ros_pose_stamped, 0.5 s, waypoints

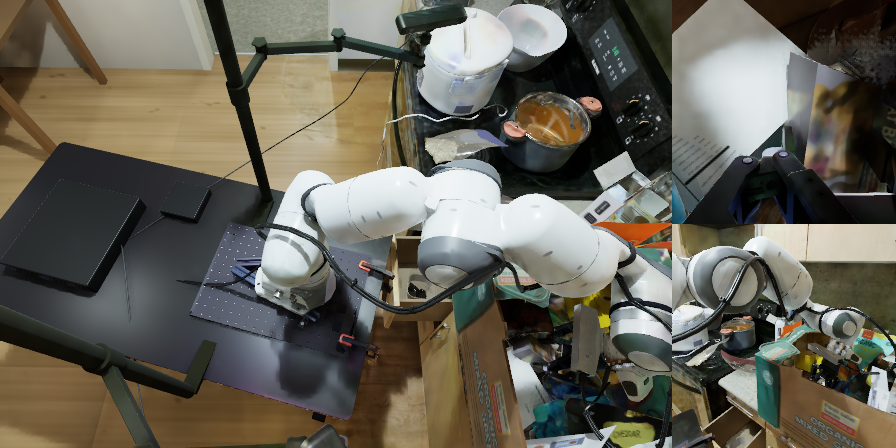R 586 -62 553, -48 4 -87, 11 99 -2, 53. Camera 161 -354 1513, -12 47 -88, 97 24 0
pose: {position: {x: 0.5863, y: -0.0619, z: 0.5528}, orientation: {x: -0.053, y: -0.967, z: -0.005, w: 0.250}}
gripper: {position: 0.0529}

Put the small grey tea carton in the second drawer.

pose: {position: {x: 0.5843, y: -0.0621, z: 0.5531}, orientation: {x: -0.054, y: -0.966, z: -0.006, w: 0.253}}
gripper: {position: 0.0132}
